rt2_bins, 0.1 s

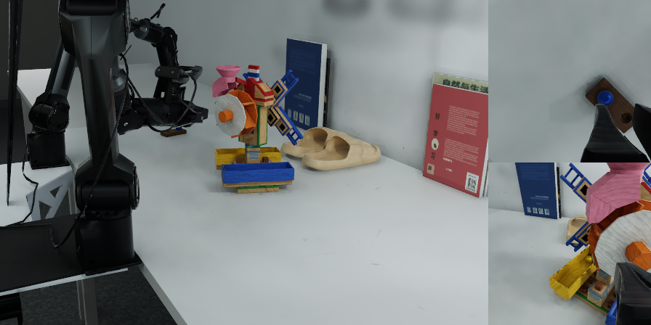R 268 -75 184, 94 30 -17, 31 -95 1, 0. L 410 440 81, 17 -8 -98, -54 -84 -3, 27. Camera -200 -1169 451, 44 84 -30, 89 -46 1

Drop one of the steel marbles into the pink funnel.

0 128 128 128 128 128 128 255 128 128 128 128 128 128 181
